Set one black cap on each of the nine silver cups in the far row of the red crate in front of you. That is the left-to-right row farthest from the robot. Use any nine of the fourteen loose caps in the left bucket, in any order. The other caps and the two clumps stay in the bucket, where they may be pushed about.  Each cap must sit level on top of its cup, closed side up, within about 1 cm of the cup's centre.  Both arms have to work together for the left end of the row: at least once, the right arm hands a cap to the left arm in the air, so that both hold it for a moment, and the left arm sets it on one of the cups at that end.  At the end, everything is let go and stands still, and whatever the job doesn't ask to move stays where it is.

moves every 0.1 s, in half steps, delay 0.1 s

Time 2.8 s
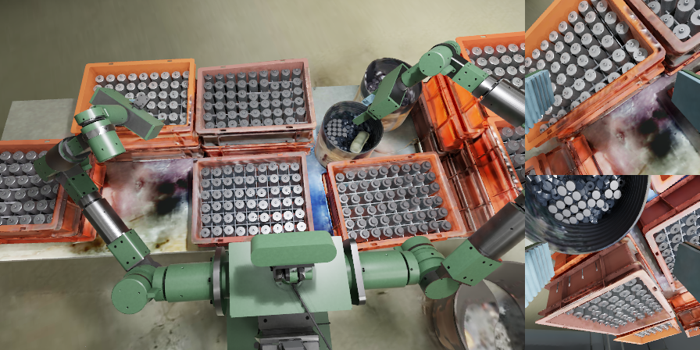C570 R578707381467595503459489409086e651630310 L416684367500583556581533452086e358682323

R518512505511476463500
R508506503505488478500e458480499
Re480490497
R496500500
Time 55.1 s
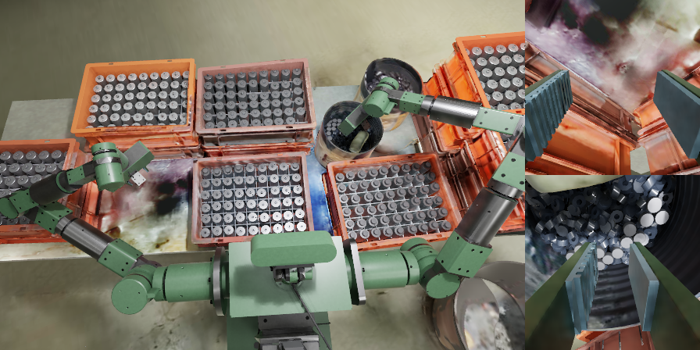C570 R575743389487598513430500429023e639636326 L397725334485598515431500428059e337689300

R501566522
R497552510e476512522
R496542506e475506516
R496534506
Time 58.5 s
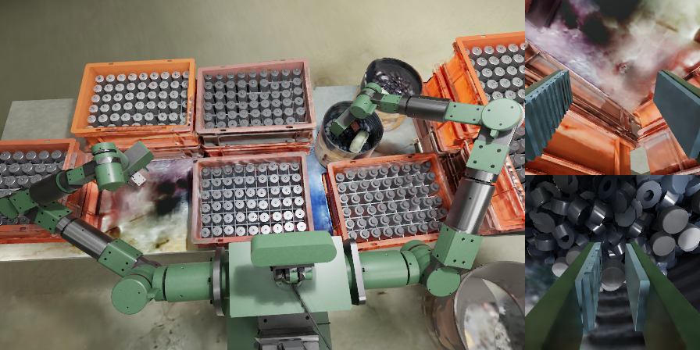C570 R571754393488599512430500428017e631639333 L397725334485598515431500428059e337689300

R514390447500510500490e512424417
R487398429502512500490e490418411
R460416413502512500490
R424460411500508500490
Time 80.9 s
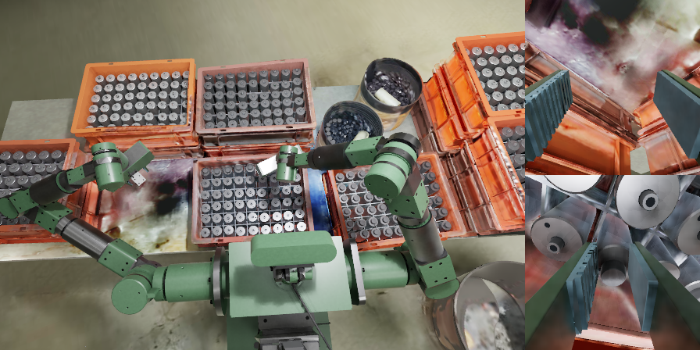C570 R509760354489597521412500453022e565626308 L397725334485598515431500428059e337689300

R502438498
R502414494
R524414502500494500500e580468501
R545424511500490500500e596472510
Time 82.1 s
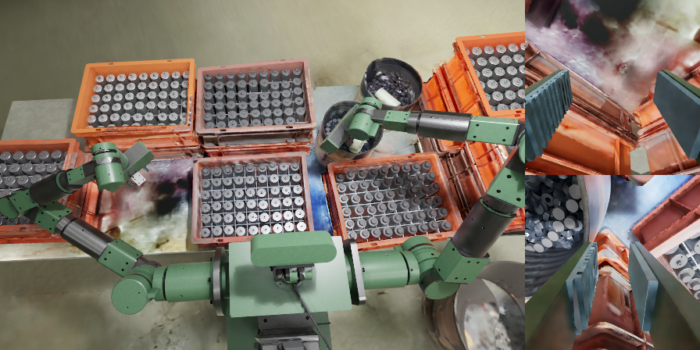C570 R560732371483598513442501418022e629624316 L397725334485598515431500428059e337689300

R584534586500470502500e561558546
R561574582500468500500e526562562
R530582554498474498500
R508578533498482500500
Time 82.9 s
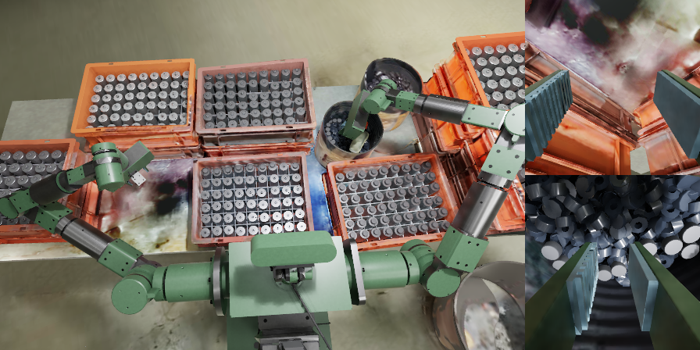C570 R573755391480598508466500406022e639642332 L397725334485598515431500428059e337689300

R496520500e485500507
R500504500
hold
hold
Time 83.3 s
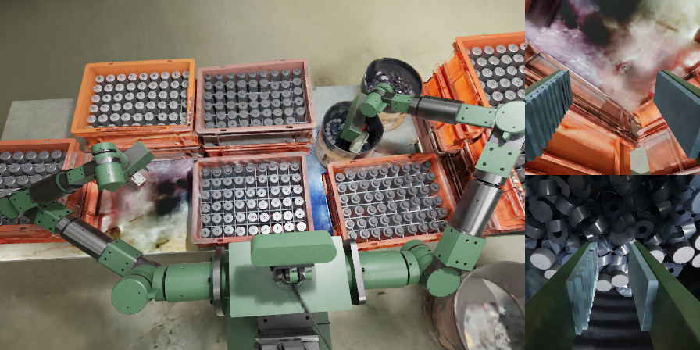C570 R573757391480598507466500406022e637643334 L397725334485598515431500428059e337689300

hold
R496512500
R494524500
R494528500
R494528500
R492520499
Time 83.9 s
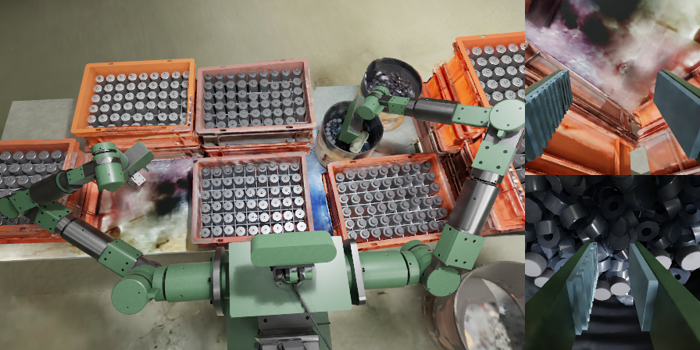C570 R572762391480598508466500406022e635644336 L397725334485598515431500428059e337689300

R492512499
R486504501
R480498503
R482498501
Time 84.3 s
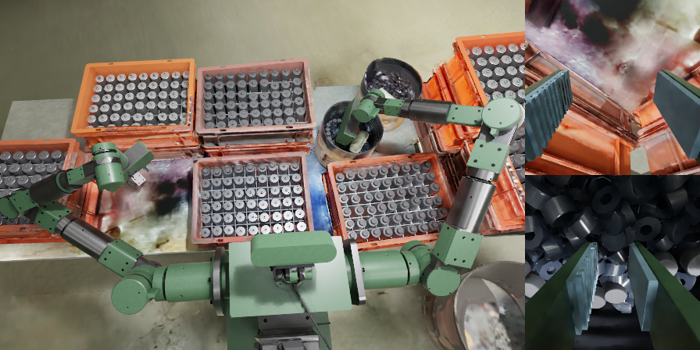C570 R569764391480598507466500406022e633645338 L397725334485598515431500428059e337689300

R482500499
R484500501
R484500505
R490502503
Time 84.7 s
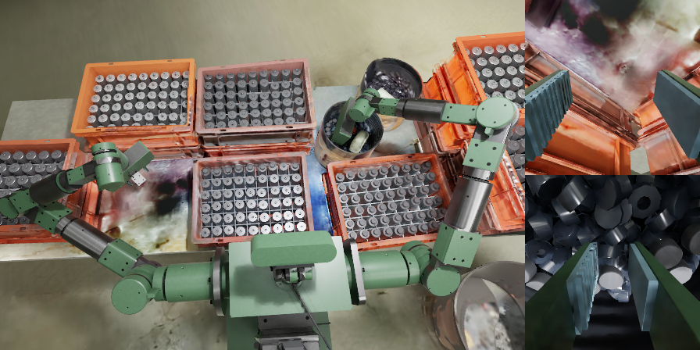C570 R565764391480598508466500406022e630645338 L397725334485598515431500428059e337689300

hold
hold
hold
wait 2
R500500500500500500478
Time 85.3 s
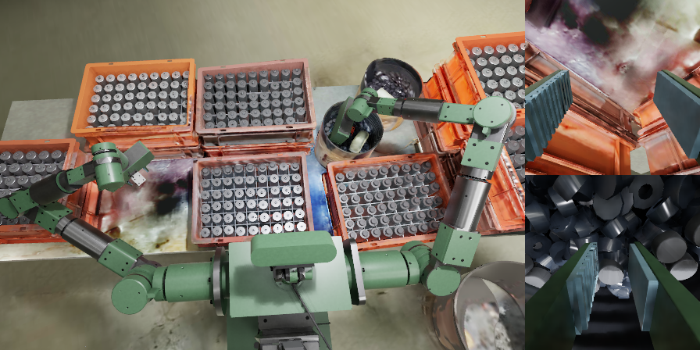C570 R565764391480598507466500406022e629645339 L397725334485598515431500428059e337689300

R500500500500500500478
R500500500500500500484
R500500500500500500484
R500500500500500500484
R504484498
R508466497
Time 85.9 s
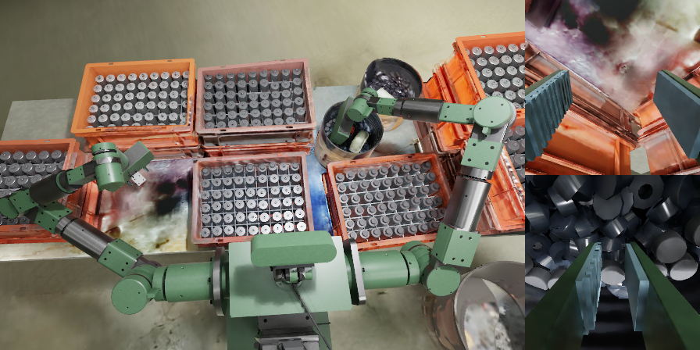C570 R565764391481598507466500406017e630644338 L397725334485598515431500428059e337689300

R513446493500504500490
R515434489500508500490
R523410480502522500490
R530390466502536500490e508416410
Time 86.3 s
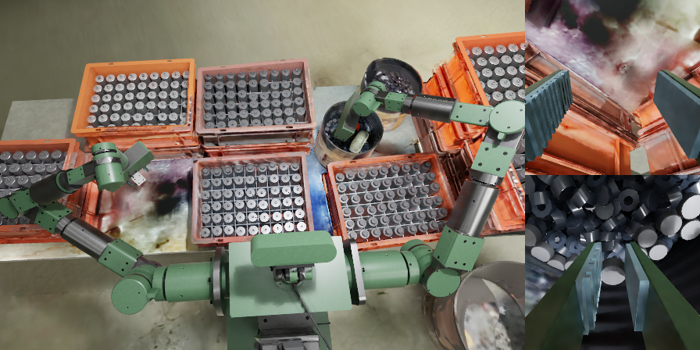C570 R568749388481598509457500410017e631636329 L397725334485598515431500428059e337689300

R502398442502546500490e473404398
R469414420500552500490
R429458417500546500490
R399496421502540498490
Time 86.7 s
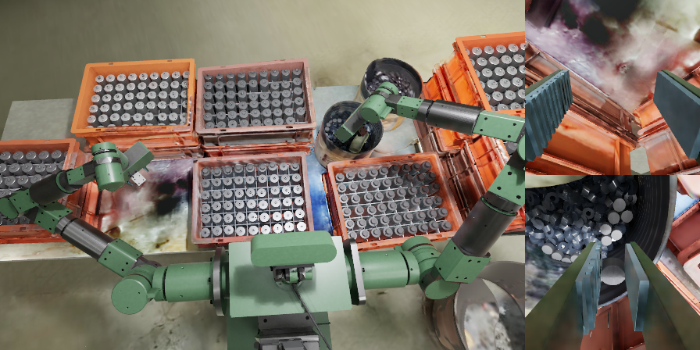C570 R562732373484598515427499432017e621620310 L397725334485598515431500428059e337689300

R385516428502540498490e336458437
R378522438502542498490e322474436
R375526448500542498490
R375528454500540498490
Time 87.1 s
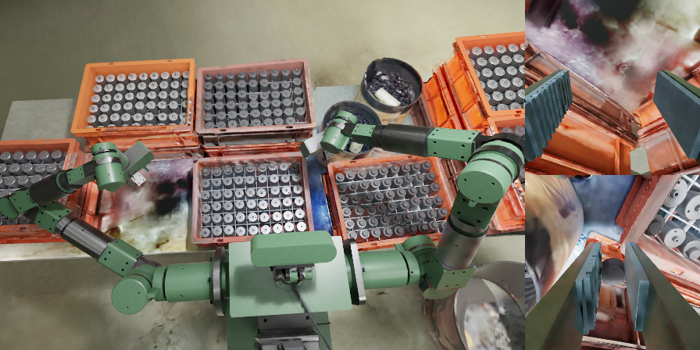C570 R536737359491598519409499459017e590614298 L397725334485598515431500428059e337689300

R400536465500532498490
R427544475500524498490
R461556487500512498490
R482568495
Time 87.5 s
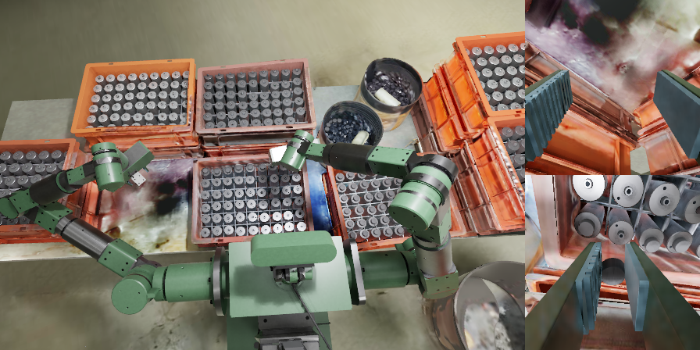C570 R519745354494598521403499477017e568619294 L397725334485598515431500428059e337689300

R494564502e478526537
R500558504e487524541
R500538500
R498520500
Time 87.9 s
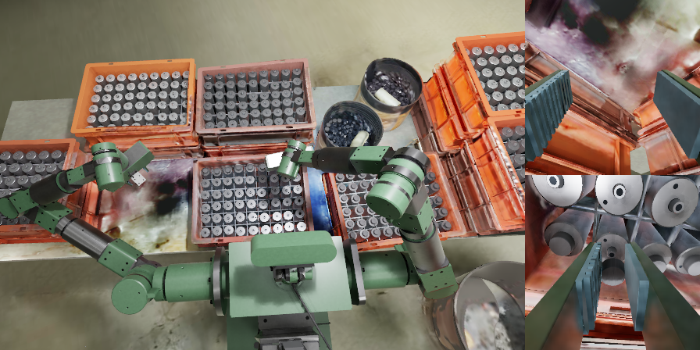C570 R518757354495598520403500477017e563623299 L397725334485598515431500428059e337689300

R500510500
Re509500511
Re509500511
hold
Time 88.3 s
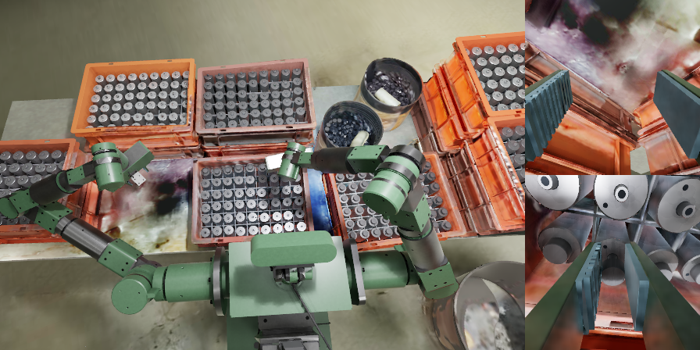C570 R518758354495598521403500477017e562624300 L397725334485598515431500428059e337689300

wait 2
R500504500
R500510498
R502514498
R502514498e509506523
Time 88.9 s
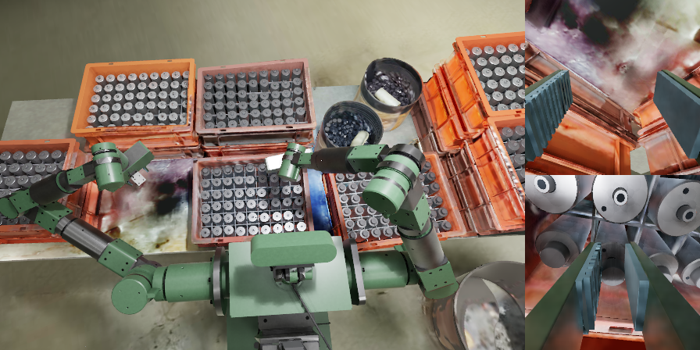C570 R518759354495598521403500477017e562625302 L397725334485598515431500428059e337689300

R502508498500500500514e513504521
R500502498500500500506
hold
hold
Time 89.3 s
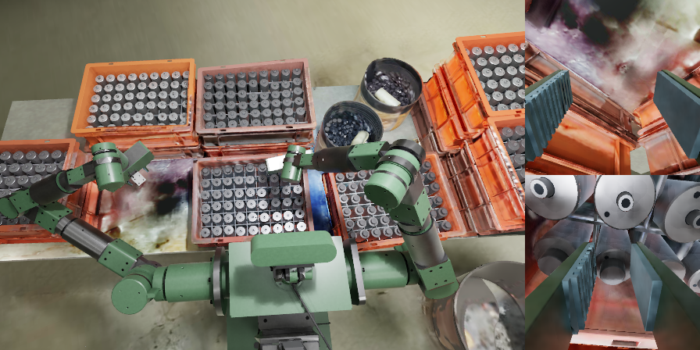C570 R519761354495598521403500477022e563625303 L397725334485598515431500428059e337689300

hold
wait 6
R500484500
R500468498
R502442496
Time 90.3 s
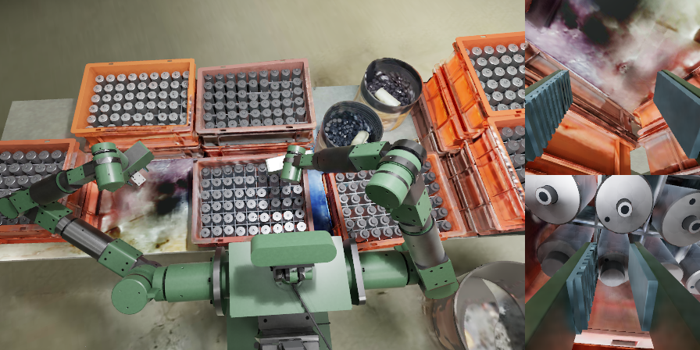C570 R519758353496598520403500477022e566623303 L397725334485598515431500428059e337689300

R500418496e565468494
R513414489500500500538e573464487
R526418478500500502538
R559432458500500502522
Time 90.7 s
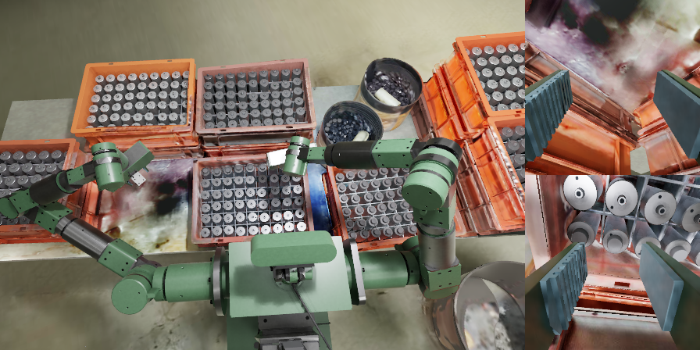C570 R522741350495598520403500477058e580616298 L397725334485598515431500428059e337689300

R590446442
R594454440
R586458442
R561470460
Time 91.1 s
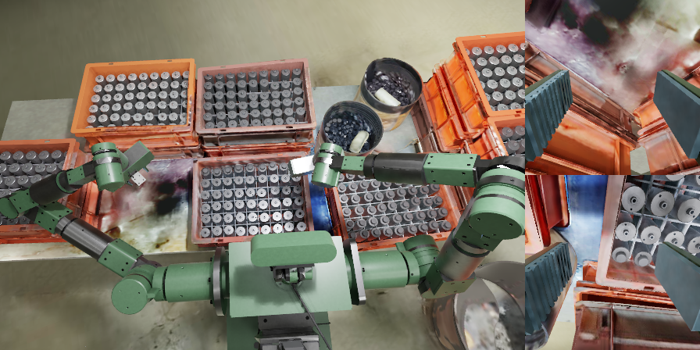C570 R541731337495598520403500477060e596609286 L397725334485598515431500428059e337689300

R536480478e533490458
R515492489e510494475
R504498498
hold
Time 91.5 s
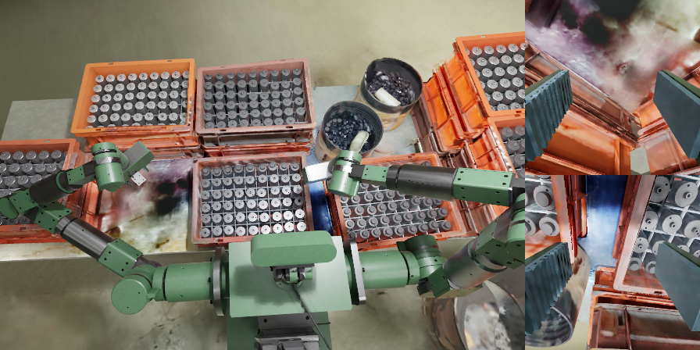C570 R545728334495598520403500477060e603607279 L397725334485598515431500428059e337689300

hold
hold
hold
hold
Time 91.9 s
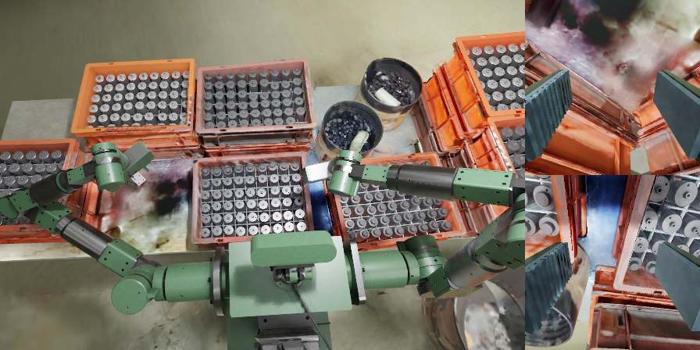C570 R545728334495598520403500477060e603607279 L397725334485598515431500428059e337689300

hold
hold
hold
hold
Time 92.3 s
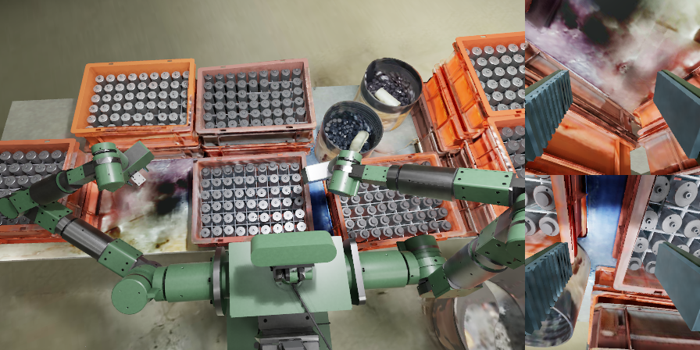C570 R545728334495598520403500477060e603607279 L397725334485598515431500428059e337689300

hold
hold
hold
hold
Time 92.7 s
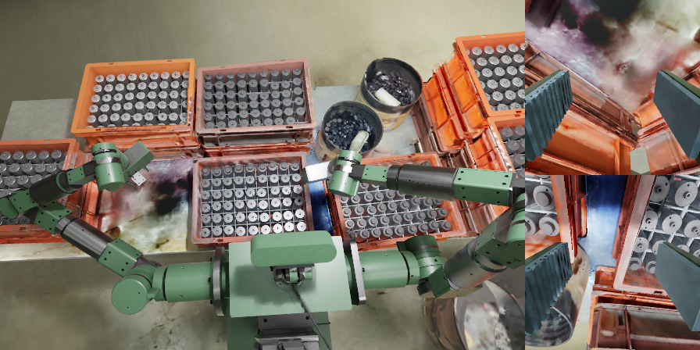C570 R545728334495598520403500477060e603607279 L397725334485598515431500428059e337689300

done
